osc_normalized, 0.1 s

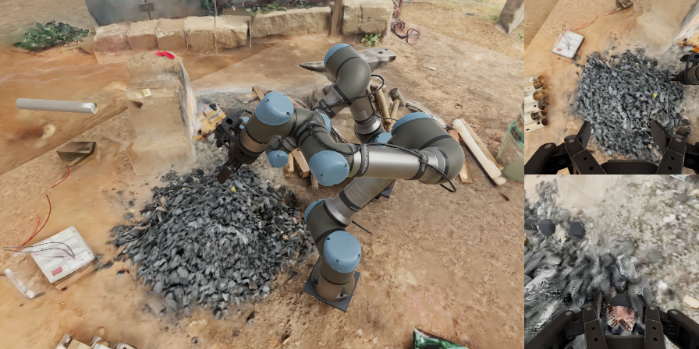R 610 19 215, 34 -3 -94, -8 -100 0, 52. L 373 347 598, 49 2 -87, -1 -100 -3, 88. Camera -45 898 1289, 34 -61 -71, -87 -49 0

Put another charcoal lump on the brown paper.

[0.000, 0.000, 0.000, 0.000, 0.000, 0.000, 0.72, 0.000, 0.000, 0.000, 0.000, 0.000, 0.000, -1.00]
